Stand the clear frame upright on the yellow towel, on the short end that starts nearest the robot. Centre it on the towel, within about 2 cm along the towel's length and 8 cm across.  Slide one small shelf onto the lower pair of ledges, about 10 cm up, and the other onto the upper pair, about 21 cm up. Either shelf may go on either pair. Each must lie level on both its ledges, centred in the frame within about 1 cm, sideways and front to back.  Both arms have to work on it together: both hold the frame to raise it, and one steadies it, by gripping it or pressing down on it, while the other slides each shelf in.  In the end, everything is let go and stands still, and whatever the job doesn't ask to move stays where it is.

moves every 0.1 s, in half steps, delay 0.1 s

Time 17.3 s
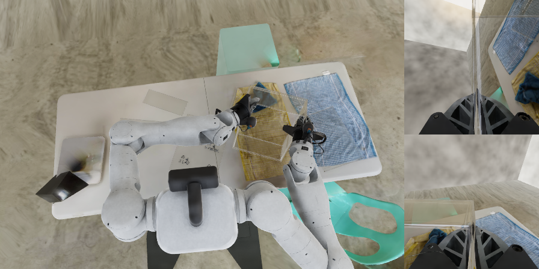C571 R601734357531528591595495469003e591713219 L557732372573527563493594468003e430713323

R483512496529504494498e474532491 L483502498532504493499
R483522496529504494498e473542498 L482510500532504493499
R484528497530504496498 L484516500529504494499
R490524499516502500498 L489516501517502496499
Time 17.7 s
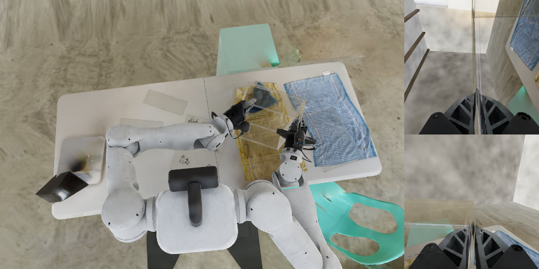C571 R597736357534504594594497466003e587718217 L554732372576507564498600491003e426717320

R494520500506502500498 L493516502507500498499
R497514500507502498498 L496508502508500497499
R498516499 L497512500507500498499
R500514500503500500498 L499508502
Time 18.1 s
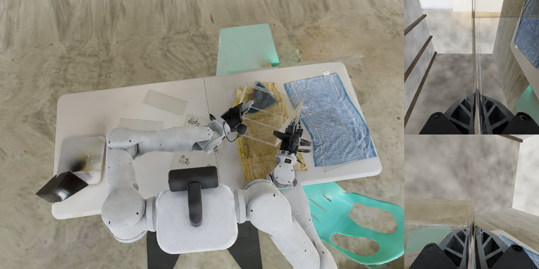C571 R596740356535498594594498465002e585722219 L553736372577502564499600497003e425719319

R500506500
R500506500 L499500502
R501508498 L499504502
R501510498 L502506501
